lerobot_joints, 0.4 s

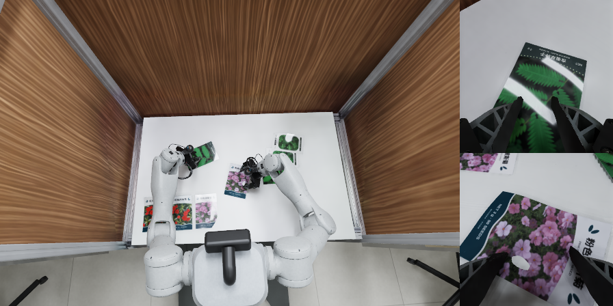R joints -68 -53 54 -88 -11 12 77, 370 -86 16, -7 58 -81, 99 14 1, 82. L joints 71 -74 -83 -82 33 41 -69, 513 146 35, 37 -44 -82, -77 -64 0, 40. Camera 76 -16 1301, 33 -1 -95, -6 -100 -1
{"right_j1.pos": -67.6, "right_j2.pos": -52.7, "right_j3.pos": 54.4, "right_j4.pos": -87.6, "right_j5.pos": -10.5, "right_j6.pos": 11.5, "right_j7.pos": 76.7, "right_grip.pos": 99, "left_j1.pos": 71.2, "left_j2.pos": -73.6, "left_j3.pos": -83.0, "left_j4.pos": -81.8, "left_j5.pos": 32.5, "left_j6.pos": 40.9, "left_j7.pos": -68.9, "left_grip.pos": 49}

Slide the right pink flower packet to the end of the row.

{"right_j1.pos": -69.9, "right_j2.pos": -48.2, "right_j3.pos": 51.7, "right_j4.pos": -93.2, "right_j5.pos": -9.0, "right_j6.pos": 10.3, "right_j7.pos": 75.9, "right_grip.pos": 100, "left_j1.pos": 71.2, "left_j2.pos": -73.6, "left_j3.pos": -83.0, "left_j4.pos": -81.8, "left_j5.pos": 32.5, "left_j6.pos": 41.0, "left_j7.pos": -68.9, "left_grip.pos": 48}
